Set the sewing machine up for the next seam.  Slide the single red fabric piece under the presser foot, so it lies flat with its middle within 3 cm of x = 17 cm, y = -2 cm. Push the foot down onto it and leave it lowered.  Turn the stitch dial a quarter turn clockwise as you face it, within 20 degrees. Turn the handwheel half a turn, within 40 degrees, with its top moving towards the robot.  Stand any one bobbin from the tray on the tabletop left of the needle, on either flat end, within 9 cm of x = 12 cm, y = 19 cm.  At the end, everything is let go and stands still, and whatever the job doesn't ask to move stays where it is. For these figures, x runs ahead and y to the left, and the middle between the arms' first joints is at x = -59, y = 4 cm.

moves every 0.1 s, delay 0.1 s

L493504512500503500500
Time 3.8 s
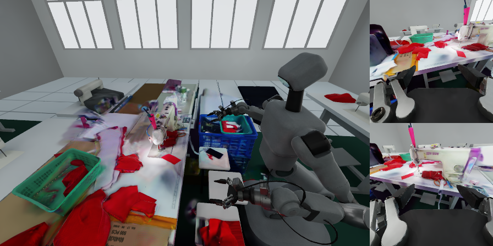C531 R544662531405528483483500598101e701670526 L527663366411529534536501593101e680671340

L485509524499505499500
L481511530499507499500e475493471
L482511531499507499500e474489468
L482514529499507498500
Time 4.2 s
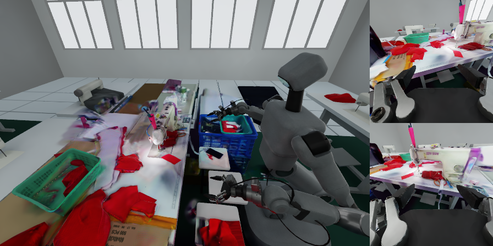C531 R544662531405528483483500598101e701670526 L522666375413530540542501591101e674671335

L482513531500507498500
L481511529499507499494e466493477
L482512530499507499494e465489475
L482513529499507499494
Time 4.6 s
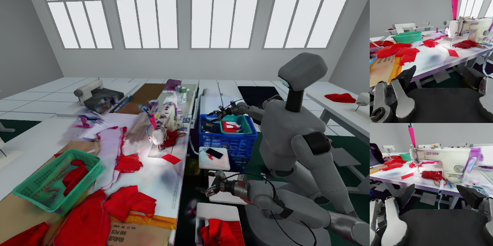C531 R544662531405528483483500598101e701670526 L514670387418532548551501586098e661669326

L482513530499507498500
L481511529499507499500e461496488
L481511529499507499500e461494489
L481513529498506499500
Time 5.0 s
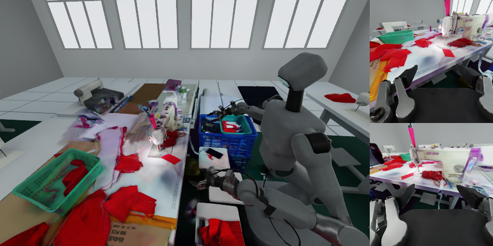C531 R544662531405528483483500598101e701670526 L506675400425534556560501580094e645668321

L481512529499506499500
L481512530499507498500e462500501
L481512529499507498500e461498502
L481511528499507499494
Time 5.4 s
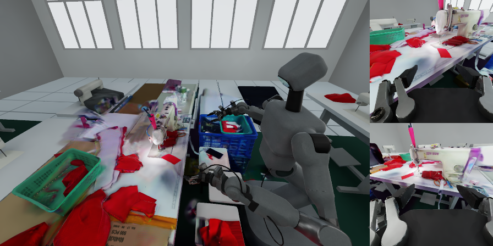C531 R544662531405528483483500598101e701670526 L500679411430536562566501575094e633668321

L481511529499507499494
L480511530499506499494
L480511529499506499500
L481512530499507499500e465498511
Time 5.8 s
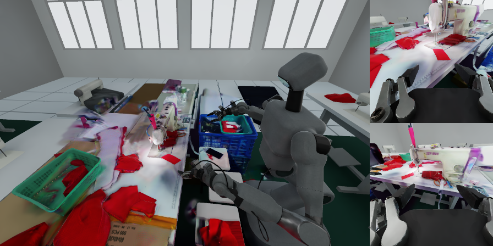C531 R544662531405528483483500598101e701670526 L493683422437538567573501568087e619670326

L481512529499506499500e464496511
L481512529499506499500
L482512530499507499500
L482511526499506499500
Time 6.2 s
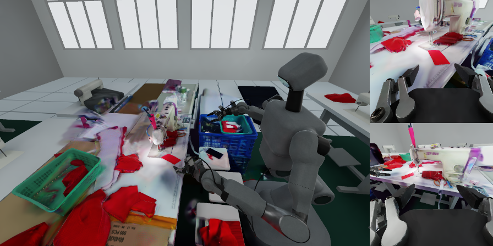C531 R544662531405528483483500598101e701670526 L485689436445540573580501560087e605670332

L483508521499505499500
L487507518499504499500
L492504510
L494504509500502500494
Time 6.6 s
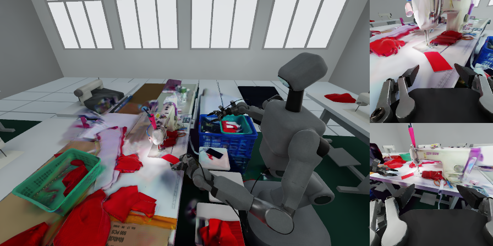C531 R544662531405528483483500598101e701670526 L480691443449541576583501555087e596670338

L494504509500502500494e488494503
L494504510500502499500e487493503
L495504507
L495503506499502500500
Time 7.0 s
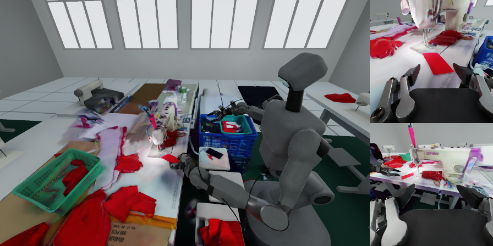C531 R544662531405528483483500598101e701670526 L478692446451542577584500554081e593668339

L497502507
L495502506
L496503507500501500500
L498502505
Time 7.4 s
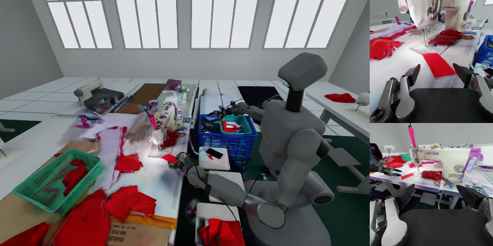C531 R544662531405528483483500598101e701670526 L476693448453542577585500552081e590668341

hold
hold
hold
hold
L499502505500501500485
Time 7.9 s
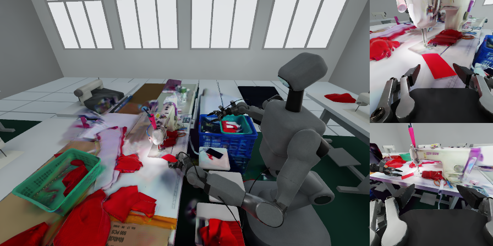C531 R544662531405528483483500598101e701670526 L476694449453542578586500552081e589668342

L497504509500501500485
L496506510500500500474
L495506510500500500482
L495506509500500500474
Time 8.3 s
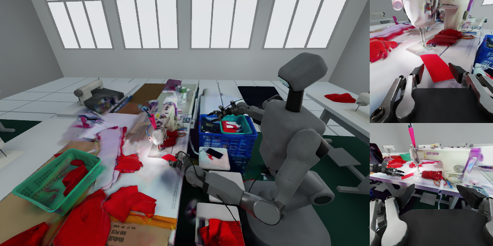C531 R544662531405528483483500598101e701670526 L475696452454542578586500551053e588668345

L495506509500500500482
L497508506500500499486
L497510503500500499494
L498511501
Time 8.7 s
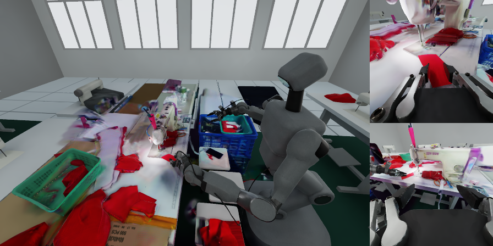C531 R544662531405528483483500598101e701670526 L473698455454542578586500551034e586669348

L499512500
L494508506500496500500
L489507511499493500500
L489507515499491499500
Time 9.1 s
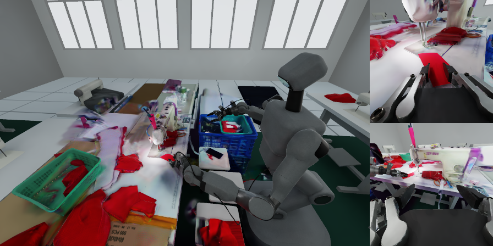C531 R544662531405528483483500598101e701670526 L471699457451541577584501554033e586670350

L488507514500491498500
L489507514500491498500
L487507513499491499500
L488507512499492499500
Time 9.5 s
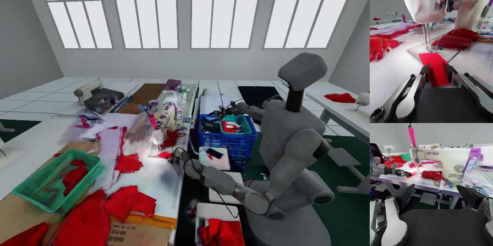C531 R544662531405528483483500598101e701670526 L465699463442541570577501564033e585673358

L490507510500493499500
L492507506499494498500
L496507502499496498500e495496501
L496507501499497499500e495495499
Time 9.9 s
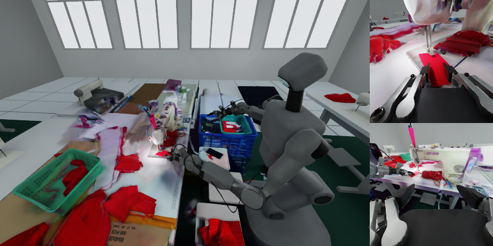C531 R544662531405528483483500598101e701670526 L461699468436541565571499571033e583675365

L496507501498497500500
L495507502499496499500
L496507503499496499500
L496507503499497498500e495497503
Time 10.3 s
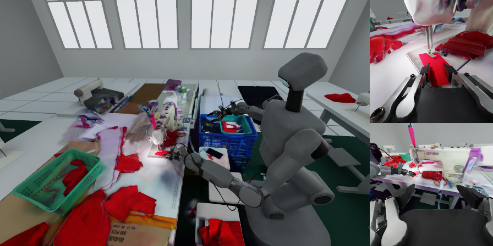C531 R544662531405528483483500598101e701670526 L459699470433541562568501573033e582674366

L497507502499497498500e494495500
L499507499
L500507498
L501507497
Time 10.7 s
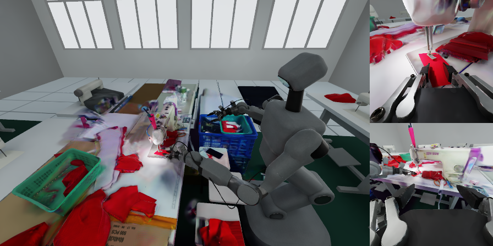C531 R544662531405528483483500598101e701670526 L458699471431541560566500575033e580673367

L501507497
L501507497
L501507497
L501506497
L501506497
L501498497
L501489497
L494486502501504501480
L487484508504509504480
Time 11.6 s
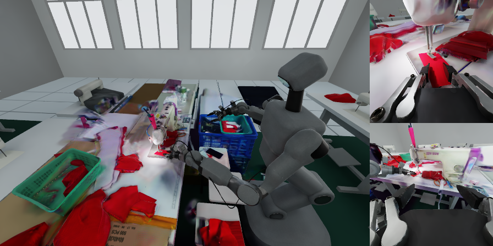C531 R544662531405528483483500598101e701670526 L458698472434542562568499573027e579671367

L482489507504510505473e481480500
L483496505503509504484e481481503
L488499502502506503494
L492500501501503502500
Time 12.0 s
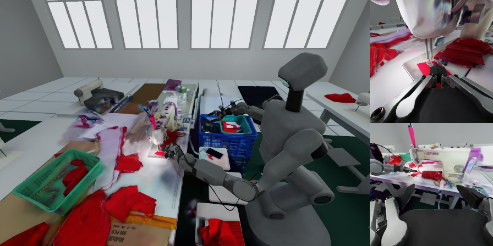C531 R544662531405528483483500598101e701670526 L453695474439536571576500565000e574666367

L497501504
L498502504
L499503503
L500504502
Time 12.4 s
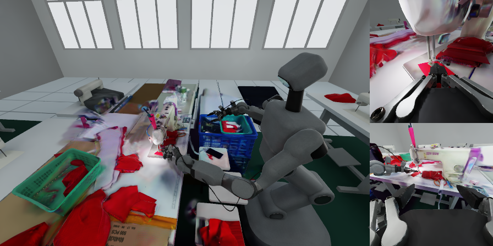C531 R544662531405528483483500598101e701670526 L452697474440534572577500564000e573665369

L501506501
L502507500
L503509500e499498497
L503508500e498497497
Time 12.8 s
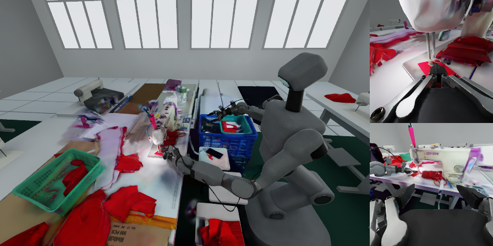C531 R544662531405528483483500598101e701670526 L452698475440533573577500564000e573665369

L503508500
L503508500
L503508500
L503508500
L503508499
L503508500
L503508500
L503508500
R493502504503501501500 L503499499
R485504508506501502500 L503490499
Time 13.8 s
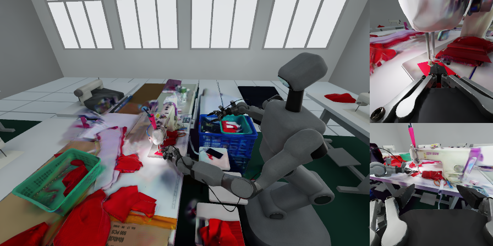C531 R544662531405528484483498599101e700670528 L452698475440533573577500563000e573665367

R481505509506501503494e492493522 L510486490500501499514
R481505509506501503494e492490523 L516482481501501500512
R483508508506501501493 L519483475501500501523
R482507509506501501500 L520483476501500501515
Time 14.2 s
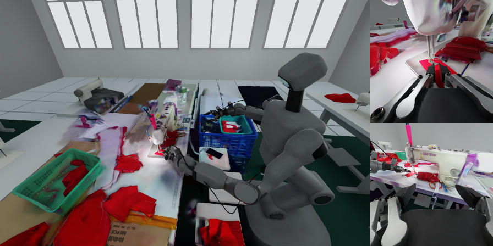C531 R537663535404525488485490598095e697668533 L456695469441535573578500563013e575665360

R481505509507501502495 L520483477501499501518
R481505510507501503500 L518483475501498502511
R481506509506501503495 L518484474501498501512
R481506510506501502500e487498514 L516486473501498501507
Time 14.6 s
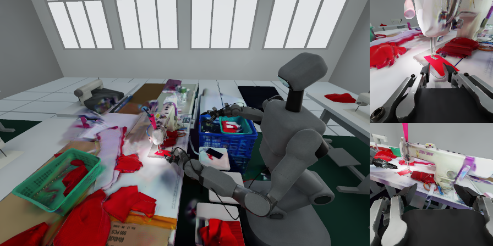C531 R529665539403522492487478597089e691669539 L465691457439535571576500565035e583666347

R482506509506501502495e486497514 L514486472501497502510
R482505510507501502500 L515488471501496501507
R481506509507502502495 L516488471501496501510e525503479
R481505510507502503500 L515487471501496501507e525502480
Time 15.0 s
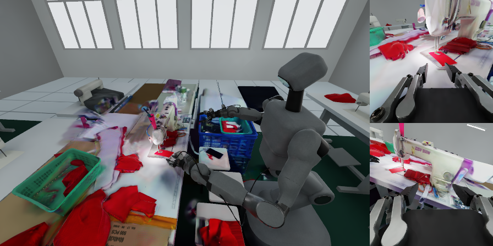C531 R522667543402520496490470595085e686668543 L470688446436535568573500568045e591665338

R481506508506501503495 L515487471501496501510
R481506510506501502500 L514487471501497502507
R481505510506501502495 L514487471501497502510
R481505510507501502500 L514488470501496501507
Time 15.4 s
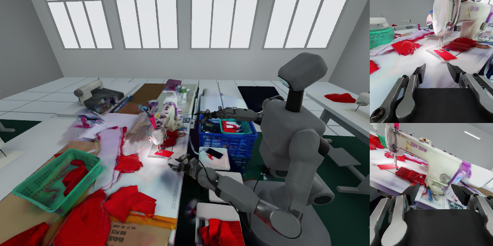C531 R514669547401516500493460591079e679669546 L476686432432534565569500573057e601664328

R481506510507501502495 L515487471501496501510
R481506510506501503500 L515487471501496502507
R481506510506502503495 L514487471501497502510
R481506510507502502500 L514488471501497501507
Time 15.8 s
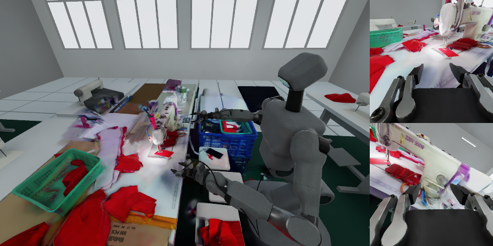C531 R506671551401512503497451587074e672670548 L482683420428533561565500576068e611660320

R481505510507501502495 L514488470501496501510e525489483
R481505511506501502500 L515488471500496501507e526488484
R481506511506502502495 L515488471500496501510
R481505510507502503500 L514487471501496502507
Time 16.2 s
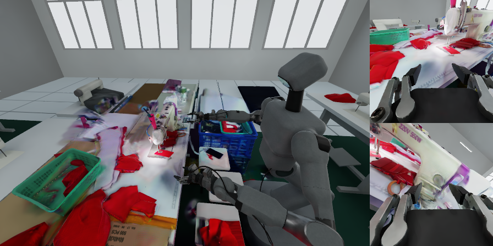C531 R500672554401509505499444583069e666671549 L487681409425533557561500580078e619654313

R481505509507501503495 L514489471501497502510
R482507510506501502500 L515490471500497501507
R483506510506501502495 L513490473500496501510
R485505508505501502500 L512490478500497501507
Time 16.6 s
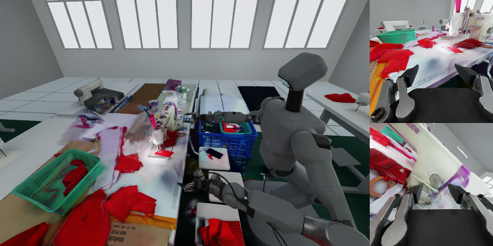C531 R493674558400504508503436576064e659673550 L493678396422532553556500583090e627644306

R488504506504501501500 L510493484
R493502504 L505493491e508490496
R494501503501501501500 L504494493500499501506e507493497
R494502503502501501500 L505493493501498501506
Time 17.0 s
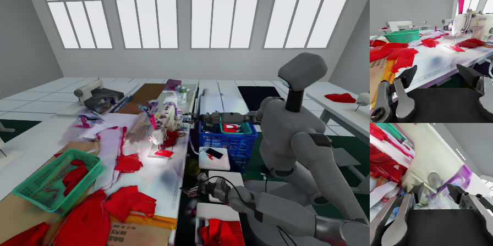C531 R488675560400502509505432573061e655673550 L496676389420532551554500584096e632635302

R494502502 L505493493
R495501503502500501500 L504494495
R495501502 L503494495
R496503502501500501500 L503494496500499501500
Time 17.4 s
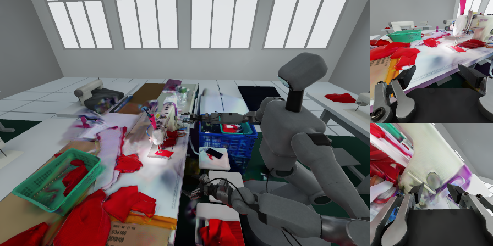C531 R487676561400501510506430571061e653674549 L498676386419532550552500585100e633631301

R496501502501500501500 L503494496
R496501502501501500500 L503494497
R497500501 L501494499
L500495502
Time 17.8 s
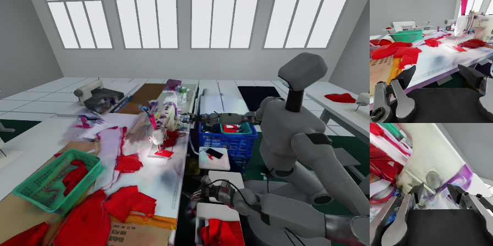C531 R485676562401500510507429570061e652674549 L499675384419532548551500586100e634626300

L500495503
L500495502
L500495502
L499495503
L500496502
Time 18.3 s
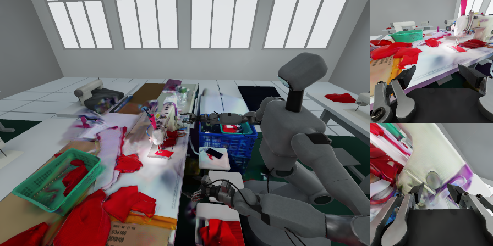C531 R485676562401500510507429570061e651674549 L499675384419532549551500586100e634625300

L500498501
hold
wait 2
R492500501
R486500501
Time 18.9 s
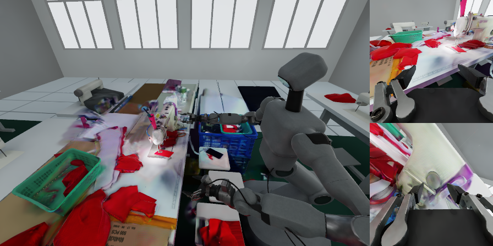C531 R484676562401500510507429570061e650674549 L499674384419531549552500586100e634625300

R484500501
R491501501
R493500501
R492500500
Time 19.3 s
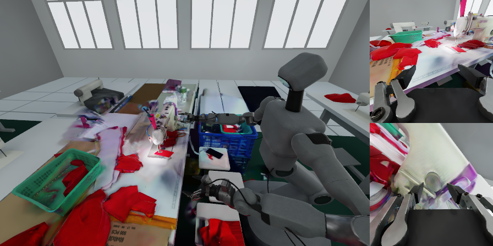C531 R480676563401500511508429570061e646675548 L499674384419531549552500586100e634625300

R491500499
R492500500
R493500500
R493500500
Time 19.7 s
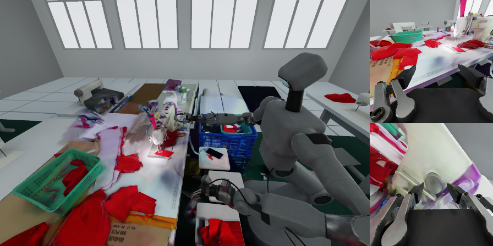C531 R476676563401500511508429570061e643675548 L499674384419531549552500586100e634625300

R494501499
R497501499500499500494
R499500499500499500494
R500500500500500500488
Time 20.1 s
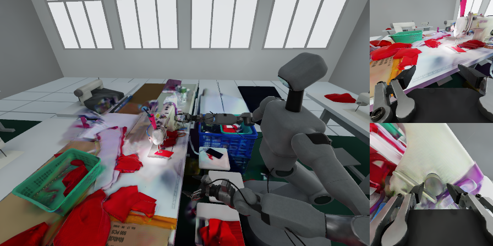C531 R475676563401500510507429570056e641675547 L499674384419531549552500586100e634625300

R500499499500500500488
R500499499500500500488
R500499500500500500488
R500498501501500501488
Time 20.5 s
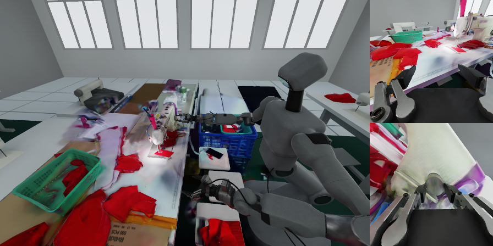C531 R475677563401501510507429570045e641675547 L499674384419531549552500586100e634625300

R500498501500500501488
R500498501500500501494
R500498501500500500494
R500498501486500502494
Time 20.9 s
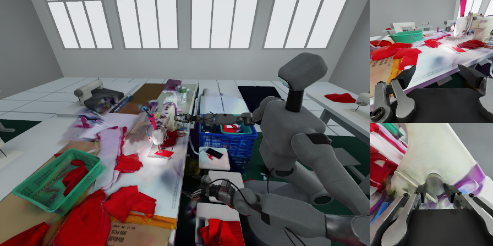C531 R475677563400500510507429570045e641676546 L499674384419531549552500586100e634625300

R500498501472500503504
R500498501459500505500
R500498501450500506500
R500498501446501506500
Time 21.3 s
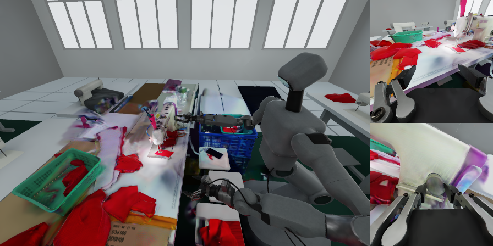C531 R475677562400500510509479597045e639682537 L499674384419531549552500586100e634625300

R500498501446501506500
R500498501451500506500
R500498501455500506500
R500498501464500504500
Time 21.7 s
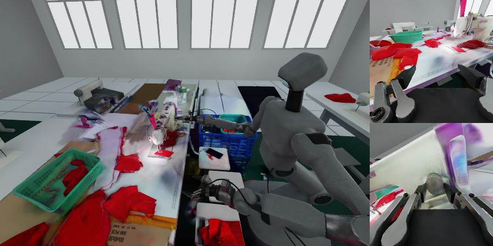C531 R475677562401500510509551586045e634690523 L499674384419531549552500586100e634625300

R500499500472500503500
R500499500485500502500
R500499500496500501500
hold
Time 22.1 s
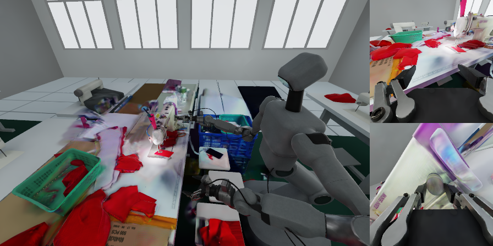C531 R475676562401500510508570571045e631692515 L499674384419531549552500586100e634625300

hold
R500499500500500500514
R500499500500500500513
R500499499500500500511
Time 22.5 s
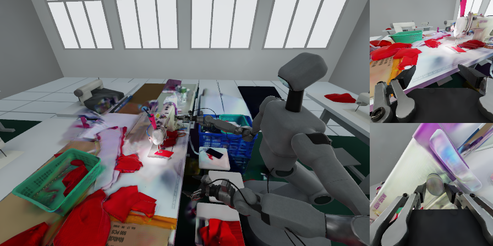C531 R475676563401500511508570571051e631692515 L499674384419531549552500586100e634625300

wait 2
R500501499
R500501499
R512499500499500500500
R524497502498501499500
